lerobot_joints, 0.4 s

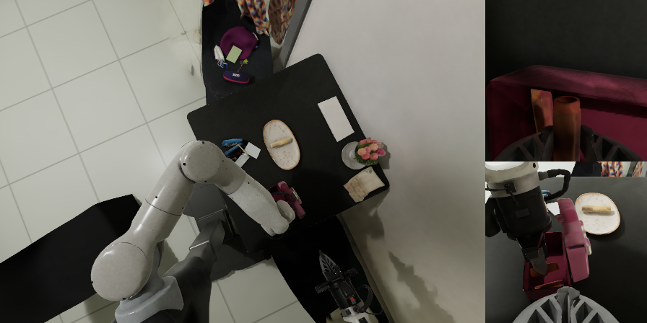R joints -52 -53 65 -80 14 16 84, 455 -98 206, 0 87 -50, 100 0 0, 0. L joints 4 -53 25 -100 21 -5 -52, 412 68 45, 17 -14 -98, -22 96 -17, 17. Camera 316 275 940, 4 6 -100, 91 -42 1
{"right_j1.pos": -52.1, "right_j2.pos": -52.9, "right_j3.pos": 65.0, "right_j4.pos": -79.6, "right_j5.pos": 14.2, "right_j6.pos": 16.5, "right_j7.pos": 84.2, "right_grip.pos": 0, "left_j1.pos": 3.9, "left_j2.pos": -53.2, "left_j3.pos": 24.8, "left_j4.pos": -99.8, "left_j5.pos": 21.1, "left_j6.pos": -5.1, "left_j7.pos": -52.3, "left_grip.pos": 20}

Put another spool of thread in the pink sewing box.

{"right_j1.pos": -52.1, "right_j2.pos": -52.9, "right_j3.pos": 65.0, "right_j4.pos": -79.6, "right_j5.pos": 14.2, "right_j6.pos": 16.5, "right_j7.pos": 84.2, "right_grip.pos": 0, "left_j1.pos": 5.4, "left_j2.pos": -54.4, "left_j3.pos": 25.3, "left_j4.pos": -97.8, "left_j5.pos": 21.8, "left_j6.pos": -4.8, "left_j7.pos": -51.2, "left_grip.pos": 0}
